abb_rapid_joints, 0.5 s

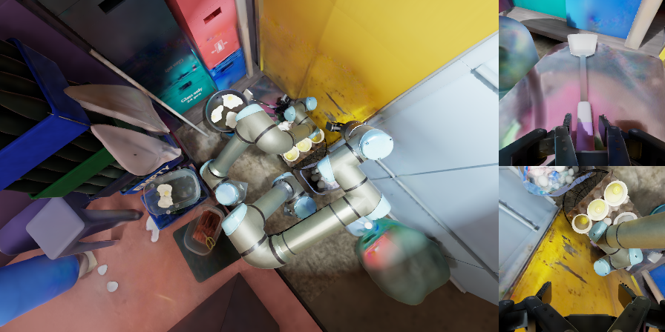R joints 46 -127 110 -96 -71 -41, 375 -261 660, 49 -1 -87, -1 100 -1, 88. L joints 48 -41 88 -117 -53 59, 645 23 152, 20 64 -74, 95 -31 0, 38. Camera 71 10 1439, 10 10 -99, 16 -98 -8
T_ROB_R: MoveAbsJ [45.9,-127.2,109.8,-95.6,-70.7,-40.5], vmax, fine, tool0;
T_ROB_R: g_MoveTo 87.6;
T_ROB_L: MoveAbsJ [48.3,-40.9,88.4,-117.2,-52.8,59.5], vmax, fine, tool0;
T_ROB_L: g_MoveTo 38.2;

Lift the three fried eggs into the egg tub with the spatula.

T_ROB_L: MoveAbsJ [48.9,-39.3,89.0,-119.9,-52.5,60.2], vmax, fine, tool0;
T_ROB_L: g_MoveTo 37.9;
